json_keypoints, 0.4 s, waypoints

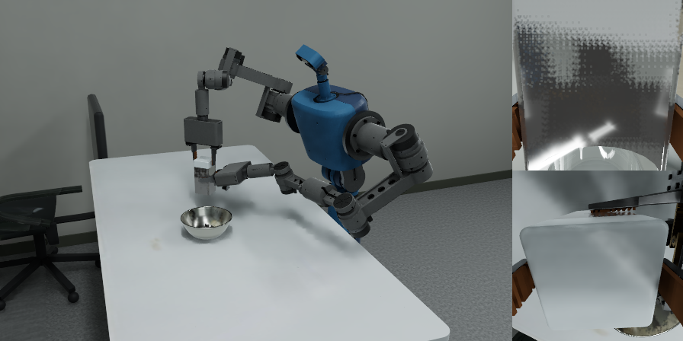R 478 -192 190, 0 0 -100, -58 82 0, 68. L 471 -183 128, 62 -75 -25, 77 64 0, 60. Base. Head -14 45. Camera 1197 1521 826, -45 -83 -34, -88 48 0
{"right": {"points": [477.8, -192.4, 309.9, 503.2, -227.8, 189.8, 452.5, -155.9, 190.1]}, "left": {"points": [396.7, -93.0, 157.6, 501.8, -157.1, 128.4, 440.3, -208.0, 128.0]}, "base": [0.0, 0.0, 0.000], "head": [-0.243, 0.786]}

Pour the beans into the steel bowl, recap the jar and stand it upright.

{"right": {"points": [477.4, -192.6, 327.7, 503.0, -228.2, 207.6, 452.6, -156.0, 207.7]}, "left": {"points": [397.0, -92.4, 151.7, 486.2, -169.6, 122.5, 456.8, -194.1, 122.4]}, "base": [-0.2, 0.1, -0.001], "head": [-0.242, 0.785]}
